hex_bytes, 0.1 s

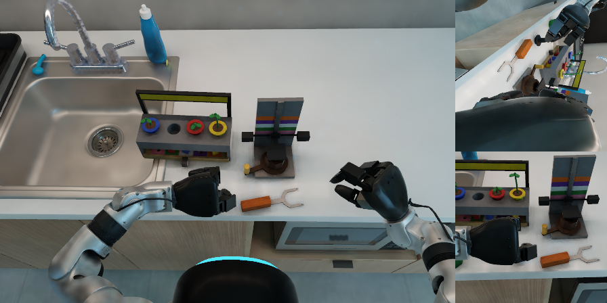R 204 599 280, -79 54 30, -47 -84 28, 23, tips -43 69 120, -38 99 115, -61 44 48. L -43 666 299, 19 87 45, 92 0 -39, 28, tips 39 70 122, 40 104 117, 60 45 47. Camera 722, -2 86 51, 100 2 0

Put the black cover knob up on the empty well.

800800800800800800B628008008008008008008008008007E67F7840800800800AF2800800800800800800800800800
